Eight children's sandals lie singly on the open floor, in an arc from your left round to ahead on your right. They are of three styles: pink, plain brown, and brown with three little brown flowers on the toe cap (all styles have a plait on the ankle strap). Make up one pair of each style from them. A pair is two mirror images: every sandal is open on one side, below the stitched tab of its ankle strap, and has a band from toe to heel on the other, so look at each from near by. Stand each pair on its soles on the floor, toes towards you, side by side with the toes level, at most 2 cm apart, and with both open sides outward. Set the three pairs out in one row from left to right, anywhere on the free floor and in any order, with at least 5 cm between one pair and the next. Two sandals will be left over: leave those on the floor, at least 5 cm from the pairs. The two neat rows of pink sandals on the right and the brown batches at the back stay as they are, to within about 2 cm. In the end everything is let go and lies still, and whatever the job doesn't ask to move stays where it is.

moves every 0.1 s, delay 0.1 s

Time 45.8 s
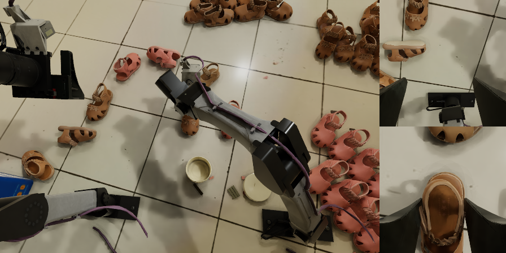C569 R498668334507578562600497492053 L420605313505589546600499492087

R500490501
R500490501
R500490501
R500490501
R499490501
R499493500
R499496500
R499498500
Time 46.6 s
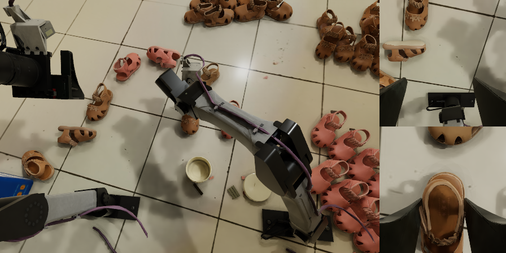C569 R498666335507578563600498492053 L420605313505589546600499492087

R499498500
R499498500
R499498500
R499498500
R499498500
R498499499 L493508500499492499500
R497501498500498501500 L487516500498484497500
R497504498 L481523498497477496500
R499507499 L479523495497474495500
R499510498 L478522494498473496500
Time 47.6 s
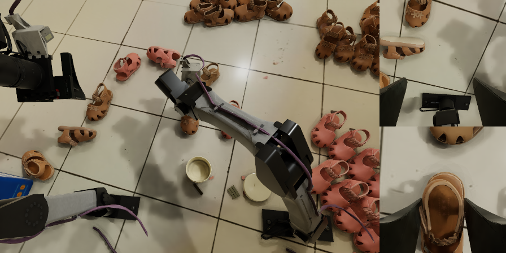C569 R497666334506577563600499492053 L417611314502590543600495505087

R500512498 L478522494499472496500
R499510498 L478523493499472496500
R499508498 L479523492498471496500
R499506499499499500522 L479523492498471497500
R499506499499499500522 L479524493499471497500
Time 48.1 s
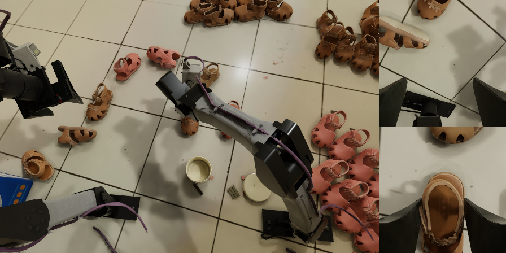C569 R497668334506577563600499492056 L409621312493592539592491538087

R499494493499499500514 L478524492499471497500
R499483487 L478524491500471497500
R498470483 L479522491500472498500
R495463483 L481520490500474498500
R494465489 L484516491500478499500
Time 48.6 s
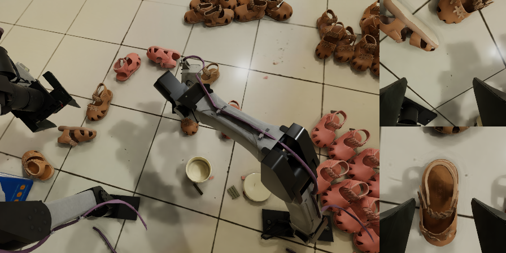C569 R498661329507578562600496494074 L402632310485593533574488566087

R507471493500501502500 L485515492500480499500
R522478496498501501500 L486515492501480500500
R532481495496501500500 L485516491501480500500
R527493497496501499500 L488511492500484500500
R530498496494500498512 L488510492500484500500
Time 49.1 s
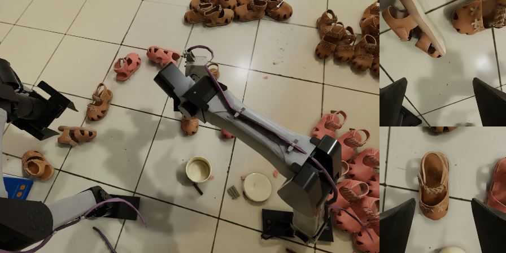C569 R503646325505577563600499492074 L397639308481594529557487581087

R533502492492498497512 L486513493501483501500
R539499490491498497507 L485517491500481500500
R528499495493498498500 L488511491500485501500
R527498494493498499500 L488511492500485501500
R530500490492498498500 L487513491501484501500
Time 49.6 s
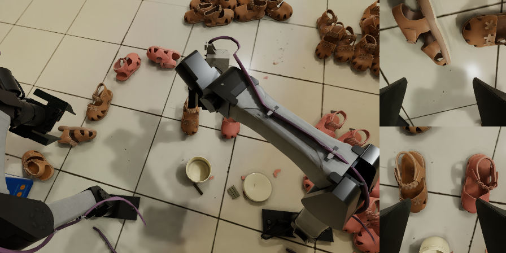C569 R515640323507579560600498491086 L394644306477594525542486590087

R538499488491498498500 L485516489500481500500
R527500493493498499500 L488511491500485501500
R526499493494497500500 L488511491500485501500
R529501490492497499500 L487514490500483501500
R537499487491497499500 L486517488500481501500
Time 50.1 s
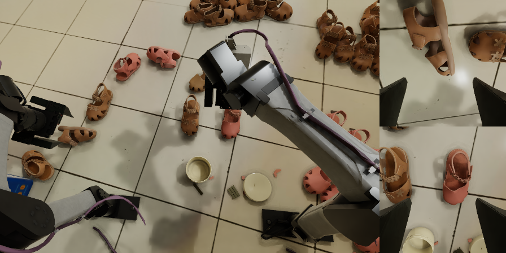C569 R528634320508582557599497490086 L390650304474594522526485595087

R526500492493497499500 L489512490500485501500
R525499492493497500500 L492506493500490501500
R528501490492496500500 L494502495500494502500
R535499489492497500500 L495502496500496502500
R524501492493497500500 L495502495499496502500
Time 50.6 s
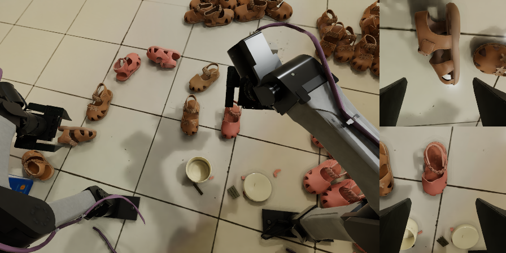C569 R541628316509584553599496490086 L388653303472594519514485598087

R523500492494496501500 L495501495499496502500
R527501491493496501500 L495501495499497502500
R535498490492496501500 L496501496499497502500
R523500493493496501500 L496501496499497501500
R521500493494495501500 L496501496499497501500
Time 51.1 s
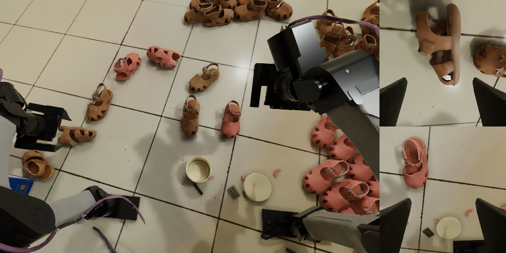C569 R555623312509586551599497489086 L388653303472594518514485598087

R524498493494495502500 L496501496500497502500
R533492491495496503500 L496501496500497502500
R521494495496495503500 L496501496499497501500
R519493496497494503500 L496501496499497501500
R522492496497494503500 L496501496499497502500
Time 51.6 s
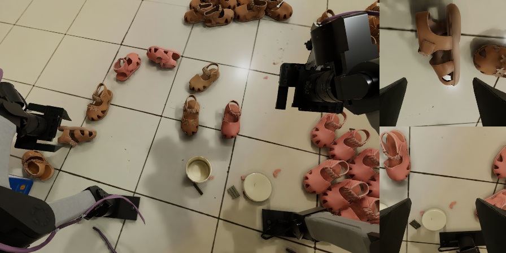C569 R567619308508587548599497489086 L388653303472594518513485598087

R531488494497495503500 L496501496500497502500
R520490498499495503500 L496501496499497502500
R519489497500494504500 L496501496
R522490495499494504500 L496501496
R528488494499495504500 L496501496
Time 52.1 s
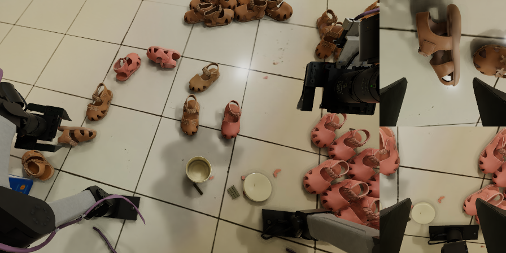C569 R579613304507588547599498489086 L388653303472594518513485598087

R519490498500494503500 L496501496
R514492499500493504500 L497501496
R512494499499493504500 L498501497
R513494500499494504500 L498500498
R510495502500494503500 L499499499
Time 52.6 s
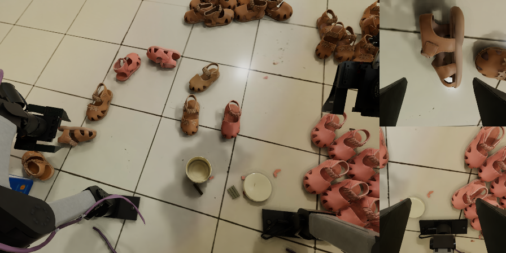C569 R589608299506588547599499489086 L387654302470594517512486598087

R507498503500495503500
R505500503499495504500
R505500503499496504500
R505499504500496504500
R505500505500496504500
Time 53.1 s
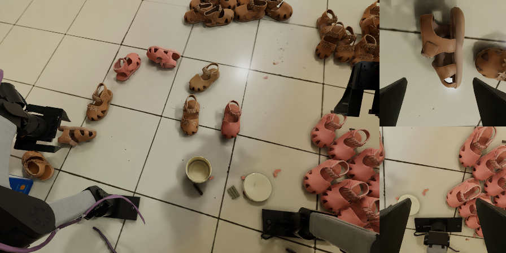C569 R593606297505587548600499491086 L387654302470594517511486598087

R505500505500496504500
R502501505499496504500
R499502506499496503500
R498503508499496503500
R499504508499497504500
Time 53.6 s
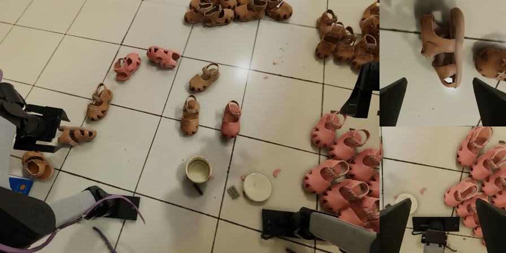C569 R595604296505587549600499492086 L387653302470594517511486598087

R498504508499497504500
R498504508499497504500
R499504508499498504500
R499504508499498504500
R499504508499498503500
R499504508499498503500
R499504508499498504500
R499504508499498504500
R499504508499498503500
R499504508499498503500
R499504508499498504500
R499504508499498504500
R499504508499498503500
R499504508499498503500
R499504508499498503500
R499504508499498504500
R499504508499498504500
R499505507499498503500
R499505507498498503500
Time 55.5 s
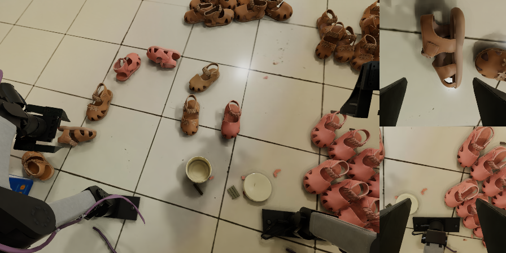C569 R595604297504587550600500493086 L387653302470594517511486598087

R500505507498498503500
R500505507498498503500
R500506507498498503500
R500506507498498503500
R500507507498498503500
R500506507498498503500 L495511503501498500500
R500507507498499503500 L491522505501496500500
R500506507498499503500 L490531505499497499500
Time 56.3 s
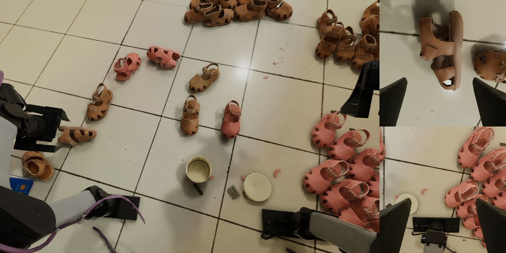C569 R595604297503587550600500493086 L386654303468593519510484598087

R500507507497499503500 L492535504497498497500
R500507507498499503500 L495529501496499497500
R500506507498499503500 L496525501497500498500
R500507507498499503500 L496521503
R500507507498499503500 L497522502497501498500
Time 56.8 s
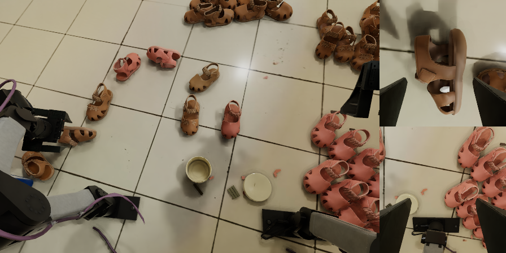C569 R595604297503587550600500493086 L382664305467593518507483598087

R500507507497499503500 L499518500497501497500
R500507507498499503500 L499516500497501498500
R500506507498499503500 L499514500498502498500
R500507507498499503500 L499515500498502498500
R500507507498499503500 L500515500497502498500
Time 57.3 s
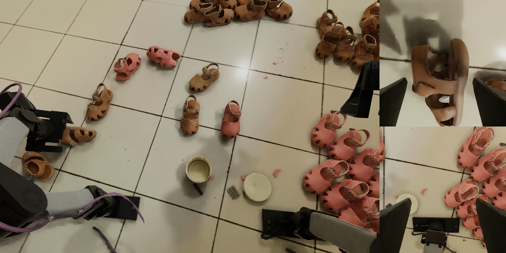C569 R595604297503587550600500493086 L380668305467593518506483598087

R500507507497499503500 L501515501497502498500
R500507507497499503500 L501515501498502498500
R500506507498499503500 L501513500498502498500
R500506507498499503500 L502511499497502498500
R500507507498499503500 L502509499497503498494
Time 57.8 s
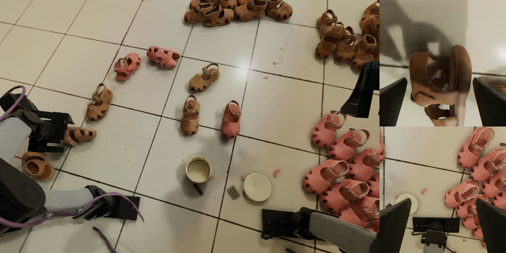C569 R595604297503587550600500493086 L380671306467593517506484598087

R500507507498499503500 L502508499498503498494
R500507507498499503500 L502507500498503498487
R500507507497499503500 L502507500498502498487
R500507507498499503500 L502507500498502498487
R500506506498499502500 L502507500498502498487
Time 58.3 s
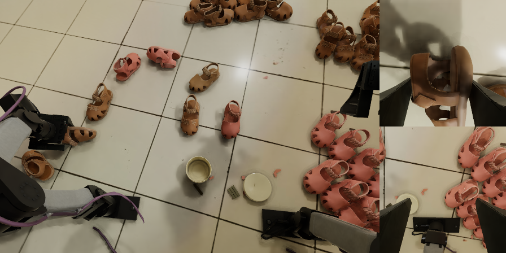C569 R595604297503587550600500493086 L380671306467593517506484599069

R500505505 L502507500498502498487
R500505505 L502507500498502498487
R500505505 L502507500498502498487
R500505505 L502506500498502498487
R500505505 L502505500498502498487
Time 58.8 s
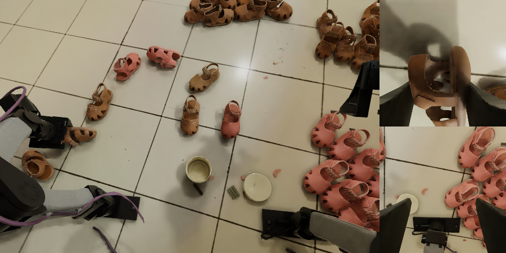C569 R595604297503587549600501493086 L380672306468593517506484599059

R500505505 L502505500499502498494
R500504505 L502505501499502498494
R500503503 L502505500499502498494
L502505500498502498504
L503505500498502498500
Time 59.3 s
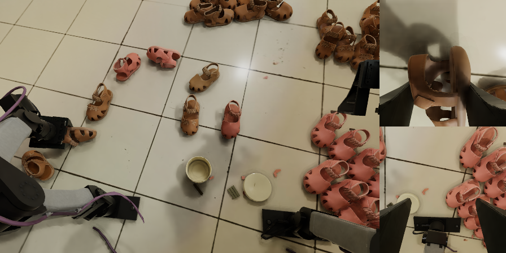C569 R595606298501588548600502494086 L380672306468593517506484599059

L502505501
L502505500
L502505500
L502505501
L502505501
L502492502498502498500
L502479504498503499500
L505459509497507501500
L507442516497511504500
L510442524497516509500
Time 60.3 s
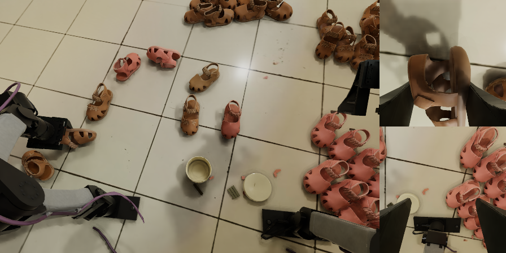C569 R595606298501588548600502494086 L382667303473596509507492599059

L515452526496520511500
L519467522494521512500
L518476520492521512500
L518482519491521513500
L518486519490521513500
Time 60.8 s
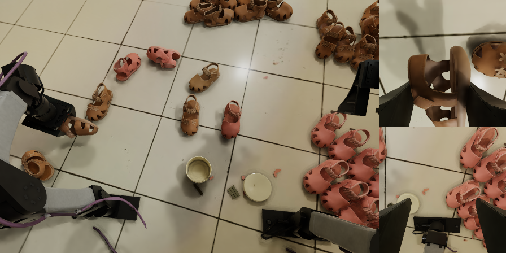C569 R595606298501588548600502494086 L391654311465594508536506593059

L518486518490521513500
L518485518491521513500
L518485519492521514500
L518485519492521514500
L518486519491521514500
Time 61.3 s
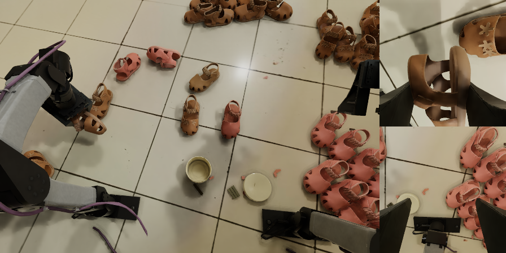C569 R595606298501588548600502494086 L400652316456590506557522579059

L518485519491522514500
L518485520492522514500
L519485520492522515500
L519485520493522515500
L519486520493522516500
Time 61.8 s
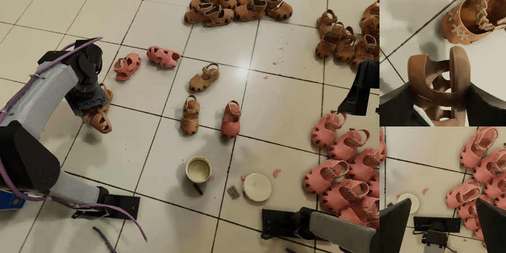C569 R595606298501588548600502494086 L410651323445583509573542554059

L519485520493522516500
L519484520493522516500
L519484520493522516500
L519484520494522517500
L520484520494522517500
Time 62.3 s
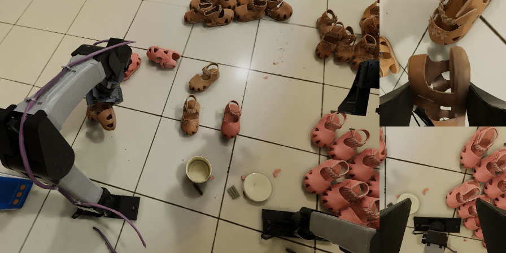C569 R595606298501588548600502494086 L418649328437576516576558530059

L520484520494522518500
L522487521494522518500
L523489521494522518500
L524502521495521518500
L522510520496519516500
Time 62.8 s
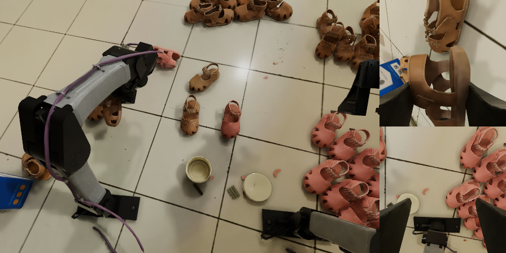C569 R595606298501588548600502494086 L427649334430566527569572503059

L517512515497515514500
L509514506496510512500
L505514502497507510500
L503514501498505508500
L504512500499505507500
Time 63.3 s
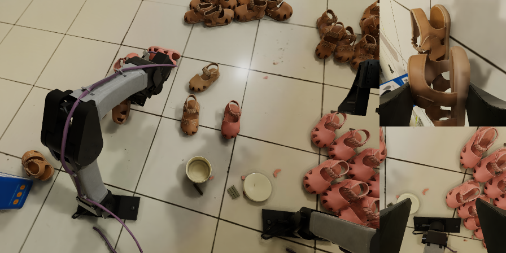C569 R595606298501588548600502494086 L433657338428560535561579491059

L504507500499504506500
L504505500499503505500
L503505501500503505500
L503506501500503504500
L503506499499503505500
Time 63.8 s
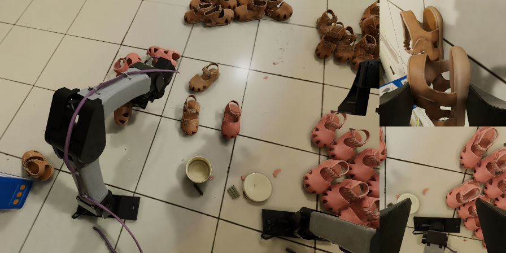C569 R595606298501588548600502494086 L433661338427559536560580490059

L503506499499503505500
L503505500500503504500
L503502500500503504500
L503499500500503504500
L504498501500503504500
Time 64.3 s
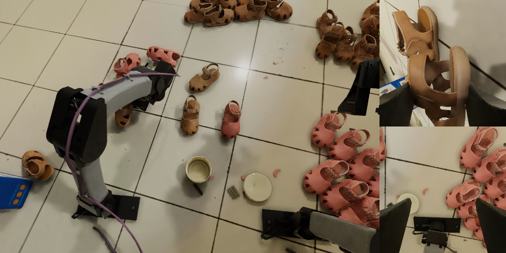C569 R595606298501588548600502494086 L433664338427559536559580489059

L504498501500502504500
L504497501500502504500
L504497501500502504500
L504496502501502504500
L504496502501502504500
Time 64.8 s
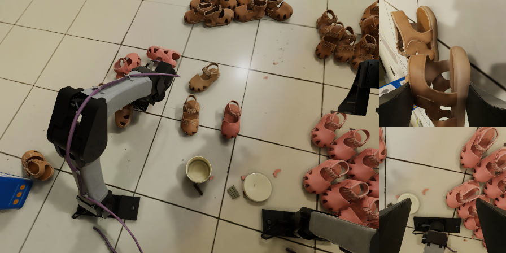C569 R595606298501588548600502494086 L432665338427559536559580489059

L504496502501503504500
L504496502501502504500
L504496501500502504500
L504496501500502503500
L505496502501502503500
L505496502501503503500
L505496502501502503500
L504496501500502503500
L504496501501502503500
L504496502501502503500
L504496501500502503500
L504496501500503503500
L504496501501503503500
L504496501500502503500
L504496501500502503500
L504495501501502503500
L505495502501502503500
L505497501499501504500
L505498501498500504500
L506501503500500504500
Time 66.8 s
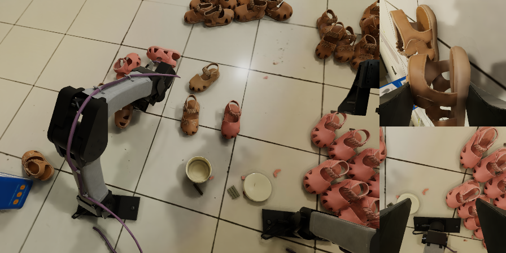C569 R595606298501588548600502494086 L432665337426558534558581487059

L507500506503501502500
L508500507504501502500
L507500506503501502500
L507499506503501502500
L507497506504502501500
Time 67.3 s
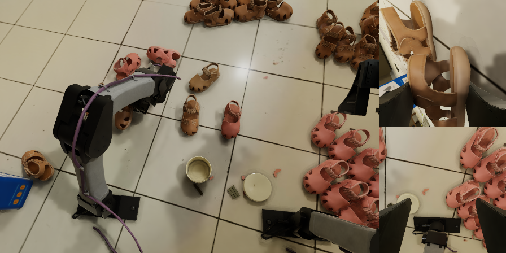C569 R595606298501588548600502494086 L432668336425558531556581484059

L506493507504502501518
L505491506504502502518
L504491505503502502512
L504491504503502502500
L512490500503502502500
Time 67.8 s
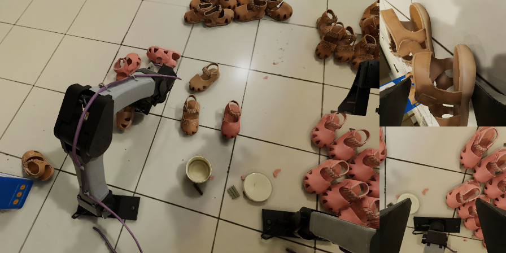C569 R595605298501588548600502494086 L432668337425558532557581486076

L520489497503502502500
L528488494503501501500
L534489496506501500500
L536492495507500499500
L537494493506499499500
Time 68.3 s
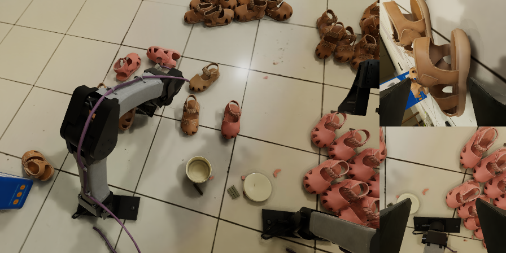C569 R595605298501588548600502494086 L438665333424557533554582482076

L537494492506499498500
L538496492507499497500
L527476498507498495500
L516456504507497493500
L500447509503494489511
